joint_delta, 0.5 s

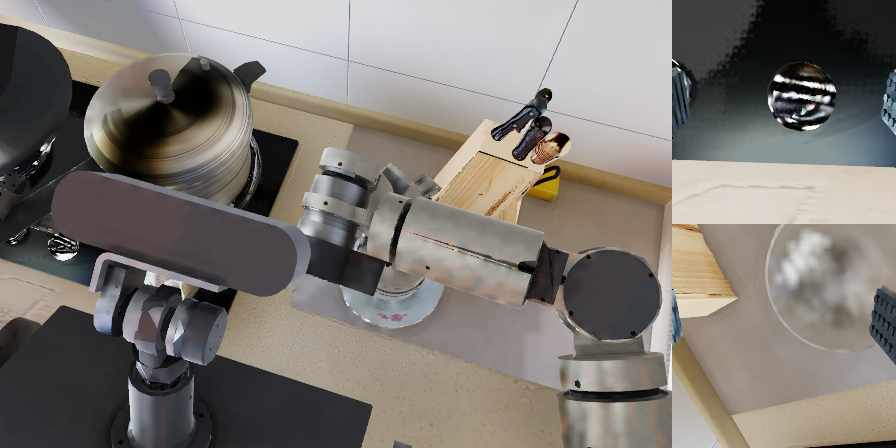R joints -130 -111 -10 67 95 -91 24, 431 -116 192, 33 -18 -93, -82 44 -37, 74. L joints -13 32 -18 -117 109 -88 121, 320 447 83, 28 -1 -96, 3 -100 2, 76. Camera 17 -146 999, 43 14 -89, 30 -95 0

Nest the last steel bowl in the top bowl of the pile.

done
